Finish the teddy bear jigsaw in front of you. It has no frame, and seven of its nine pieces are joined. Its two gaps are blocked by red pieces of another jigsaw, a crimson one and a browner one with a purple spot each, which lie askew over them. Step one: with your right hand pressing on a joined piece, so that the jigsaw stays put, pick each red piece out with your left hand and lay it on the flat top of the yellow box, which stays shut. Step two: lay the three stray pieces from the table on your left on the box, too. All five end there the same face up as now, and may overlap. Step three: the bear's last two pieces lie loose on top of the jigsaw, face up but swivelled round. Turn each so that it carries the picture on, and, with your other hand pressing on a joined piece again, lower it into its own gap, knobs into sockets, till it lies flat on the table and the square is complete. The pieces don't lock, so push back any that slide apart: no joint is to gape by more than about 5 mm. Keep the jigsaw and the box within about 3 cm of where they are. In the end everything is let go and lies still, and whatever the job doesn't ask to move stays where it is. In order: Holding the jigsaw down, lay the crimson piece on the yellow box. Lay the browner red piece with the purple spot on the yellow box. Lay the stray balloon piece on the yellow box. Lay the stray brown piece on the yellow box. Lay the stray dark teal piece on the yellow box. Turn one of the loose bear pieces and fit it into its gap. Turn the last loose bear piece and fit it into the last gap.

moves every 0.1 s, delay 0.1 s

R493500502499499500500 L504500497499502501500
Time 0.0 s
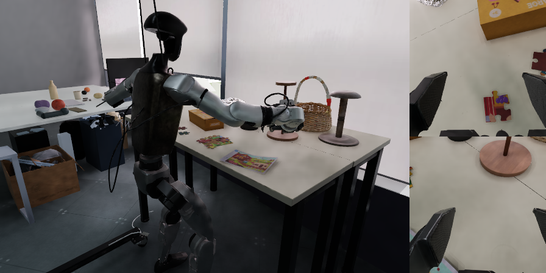C519 R577571485509553585600496493083e526544440 L446566589570557543535526410083e401545525

R487500503498497500500 L507500494498504501500
R474498507498495500500 L515500488496508502500
R467494510498494500500 L520500485495511503500
R461494511497493500500 L522501483495512504500
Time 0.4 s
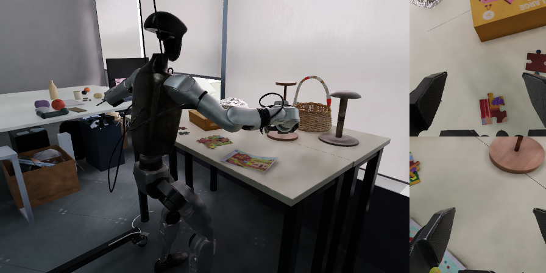C519 R569574487503557582600497498083e524548436 L450566586572560536527523407083e402544526

R462492513497492499460 L523501482495512504500
R461493511497492500460 L523501481494513504500
R461494511497493500460 L524500481494513504500
R473496507498496500460 L516501487496509503500
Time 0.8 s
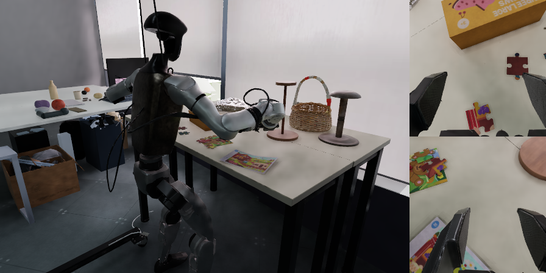C519 R555572491495560579600497509038e519551431 L457566580573565521511518402083e402541530

R473497506498495500462 L516501487496508503500
R469499506496495500478 L518501485495510504500
R461500508495493500500 L522500482494512504500
R473500505497495500500 L515501487496508503500
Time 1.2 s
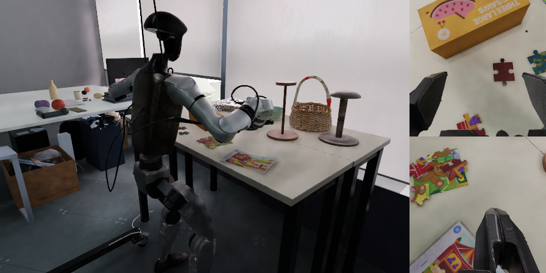C519 R544572494489564576598496517000e518552429 L464566576572569508499513401083e404539534

R473500505497495500500e499497495 L515501487496508503500
R470501506496495501500e500498497 L517500486496509504500
R465502507495494501500 L520500485495510504500
R471502505496496501500 L515501487495507504500
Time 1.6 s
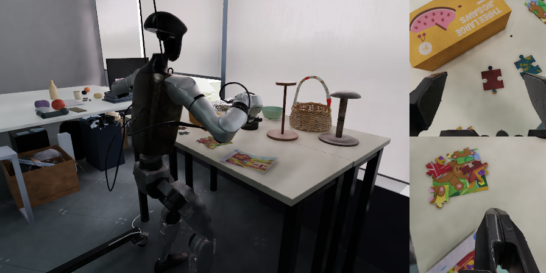C519 R533572496484567572597497525000e517551428 L470566571569572498488509401083e407537538

R476501505497497501500 L510502491496505503500
R481501504498498501500 L506502494498503502500
R484501504498498501500 L506501496499503501500
R487501503 L505500498
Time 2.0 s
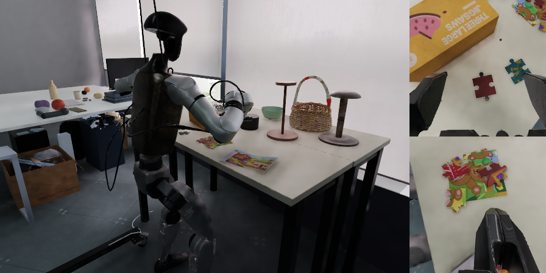C519 R525572498481569569596498529000e518552429 L472567568567574491482504402083e409535540

R490501503499499500500 L505499498499502500500
R492501502 L503499499
R493501502499499500500 L503499500500501501500
R493501502 L503499500
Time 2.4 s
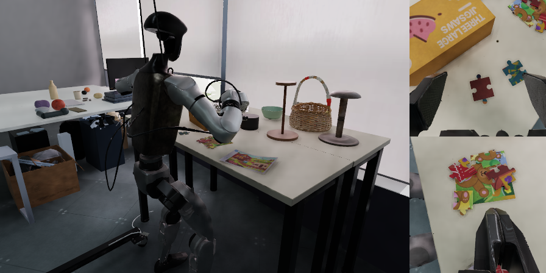C519 R522572499480570568595497531000e518552431 L473567567566574489480503402083e410535541

R495501501 L503499500
R496501501500500501500 L502498501
R497501501 L502498501
R498501501 L502498501
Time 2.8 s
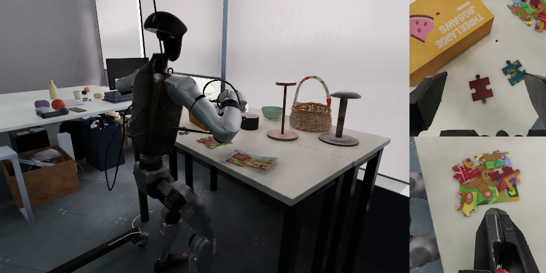C519 R520572499479571567595498533000e518553431 L474568567566575489480503402083e410535541

L502497501
L502497501
L502497501
L502497502
L502497502
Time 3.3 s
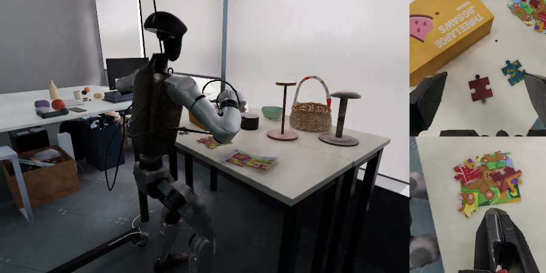C519 R520572499478571567595498533000e518553431 L474567567566575489480503402083e410535541

L501498501
hold
hold
L501499501
hold
L501499501
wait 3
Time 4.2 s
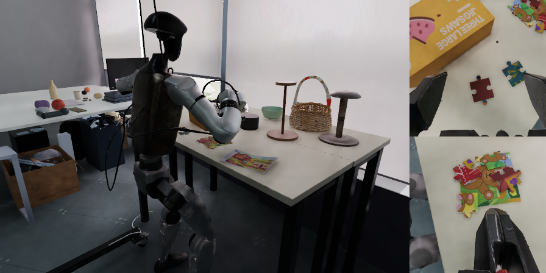C519 R520572499479570568595498532000e518553432 L474567567566574489480504402083e410534542

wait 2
R503505505501499501500 L503502495500502502500
R507509510503498501500 L506505489500503504500
R512516518505497502500 L511510478501506507500
R517521524507496501500 L514515470502507510500
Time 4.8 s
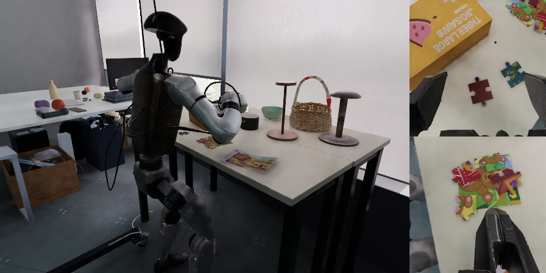C519 R522575502476568570594500533000e517555433 L476568564563577488477504403083e412533543

R519525528508496501500 L515518465502508512500
R514517520506496500500 L509515474501505509500
R513517518506496500500 L507517473501504510469
R513518520507496500500 L510519471502505511469
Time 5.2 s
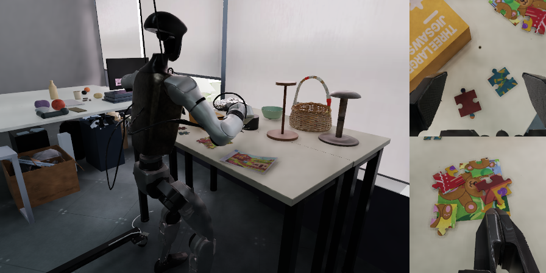C519 R527582510471561574593500536000e517558439 L482572555553583486468505405070e417532547

R515522524508496500500 L513521464503507513483
R512517516505497499500 L505521472500505512500
R507511509502497499500 L502524471500505514500
R503506504501497499500 L505523471502505514500
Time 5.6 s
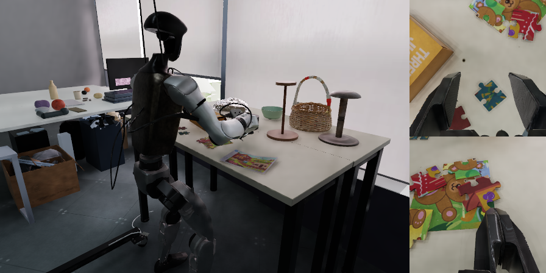C519 R531589516469555577593500538000e517560444 L488577545543589485460504408053e428535551

R501504505502497498500 L511522465504507514500
R501502504502498498500 L503520475504505513500
R500499504501498498500 L502520476505505513500
R500497503 L505519476505505512500
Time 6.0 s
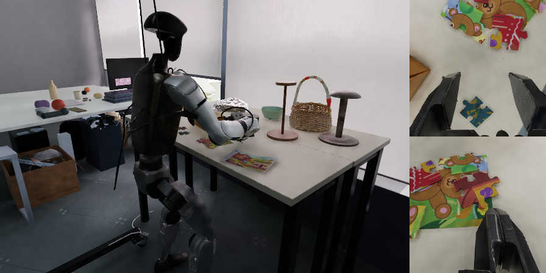C519 R531592516468555577592500538000e517560446 L493582535532594489453505412053e444540553

R499496504501498498500 L507518469502506512500
R499496503 L503518474501505512500
R499496503 L501512484501503509500
R499496503 L502511489502502506500
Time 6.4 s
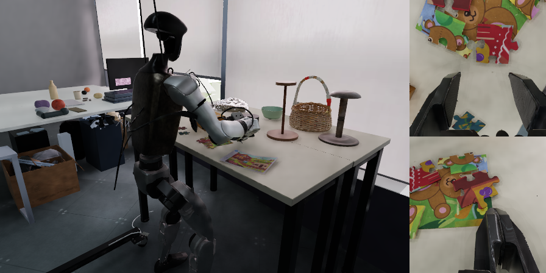C519 R531592516468555577592500538000e517560446 L496587526520597489446502416053e455538552

R499496503 L503511491502502504500e513494497
R499496503 L504510491501502503500e512492498
R499497503 L504508493
R499497503 L502509491500501502500
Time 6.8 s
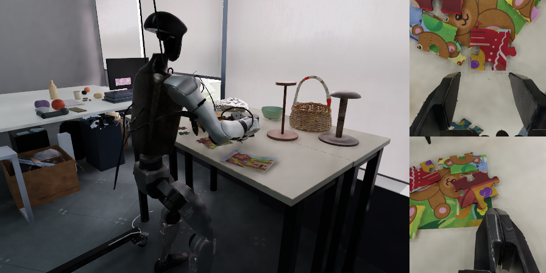C519 R531592517468555577592500539000e517560446 L496590524516598492445502416053e460537551

R499497503 L504507491
R499497502 L504504494500502501500e509490499
R499497502 L503504497e506488501
R500497502 L502506498
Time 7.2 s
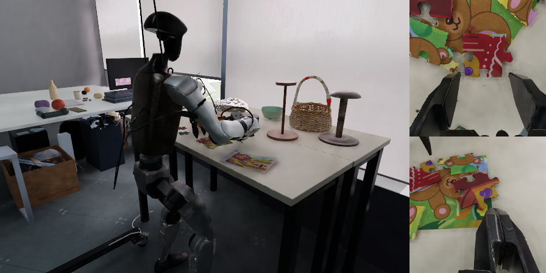C519 R531591517468555577592499539000e517560446 L497591523514599492444501417053e462536551

R500497502 L501506497
R500498501 L503502498
L502501498
L502500498
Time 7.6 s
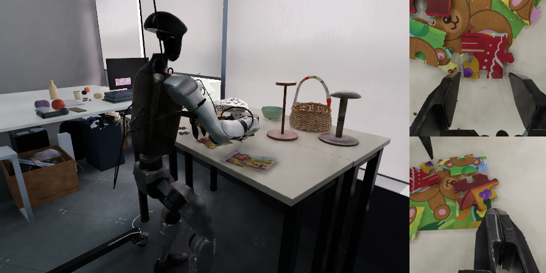C519 R531591517468555577592499539000e517560446 L497593523514599491444501417053e462535551

L502500497
L502500497
L502500498
L502500497
L502500497
L502500498
L502500497
L502500498
L502500498
L502500498
L502500498
L502500498
L502500498
L502500498
L501500498
hold
L502500499
hold
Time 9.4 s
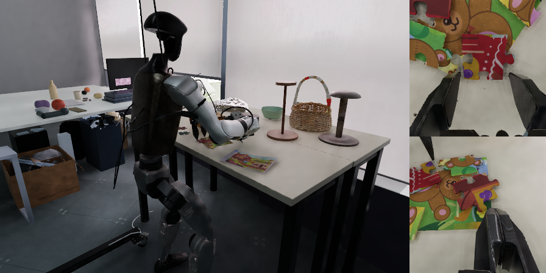C519 R531591517468555577592498540000e517560446 L497593522514599492444501417053e462535551

hold
hold
hold
hold
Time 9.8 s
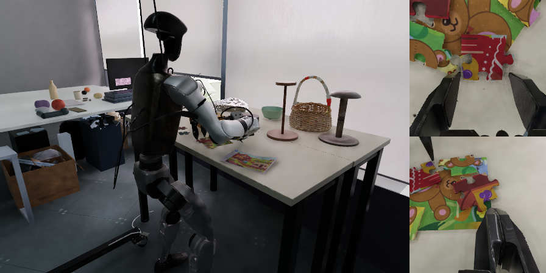C519 R531591517468555577592498540000e517560446 L497593522514599491444500417053e462535551

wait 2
R500502499
R499504497
R499504496
R499507495
R499507496
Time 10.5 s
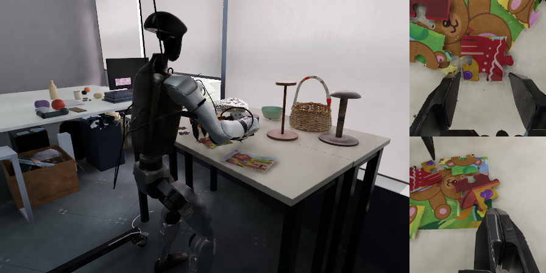C519 R531591517467554577591498540000e517560446 L497593522514599491444501417053e462535551

R500507496
R499507496
R499507496
R499506497
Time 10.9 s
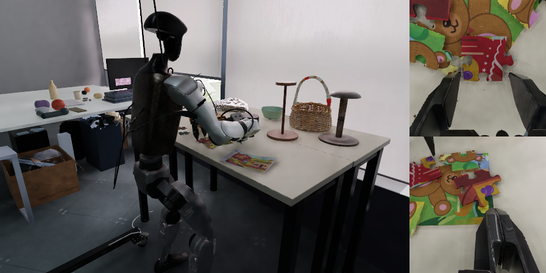C519 R531592516468554577591497540000e516560445 L497593522514599491444501417053e462535551

R499506497
R498506497
R498507497
R498506497
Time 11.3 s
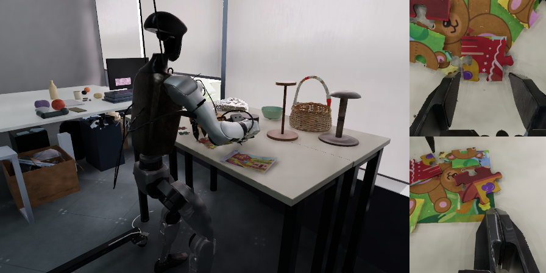C519 R531593515468555577591497540000e516560445 L497593522514599491444501417053e462535551

R498506497
R498506497
R498507497
R498507497
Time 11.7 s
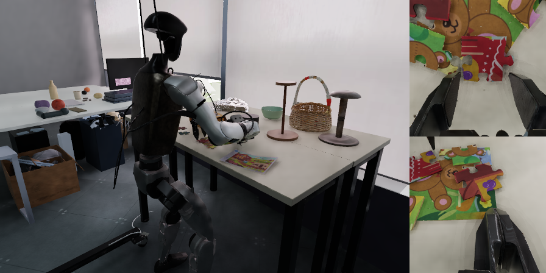C519 R531594515468555577591497540000e516561445 L497593522514599491444501417053e462535551

R498507497
R498506497
R497506497
R497507497
